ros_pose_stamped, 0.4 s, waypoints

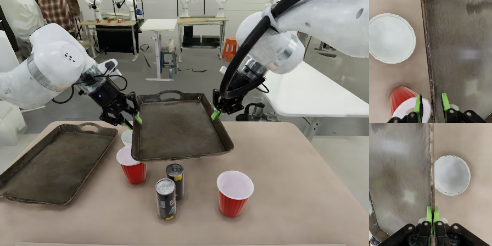R 539 -144 181, -10 53 -84, 14 -83 -54, 4. L 490 130 181, 9 -53 -84, 14 -83 54, 30. Camera -90 -35 569, 83 0 -55, 0 -100 1
right_pose: {position: {x: 0.5388, y: -0.1438, z: 0.1815}, orientation: {x: -0.957, y: -0.080, z: 0.027, w: 0.278}}
right_gripper: {position: 0.0039}
left_pose: {position: {x: 0.4899, y: 0.1298, z: 0.1813}, orientation: {x: 0.957, y: 0.082, z: 0.022, w: 0.279}}
left_gripper: {position: 0.0304}

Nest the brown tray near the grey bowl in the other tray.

right_pose: {position: {x: 0.5388, y: -0.1437, z: 0.1815}, orientation: {x: -0.957, y: -0.080, z: 0.027, w: 0.279}}
right_gripper: {position: 0.0000}
left_pose: {position: {x: 0.4913, y: 0.1280, z: 0.1787}, orientation: {x: 0.956, y: 0.082, z: 0.022, w: 0.282}}
left_gripper: {position: 0.0001}
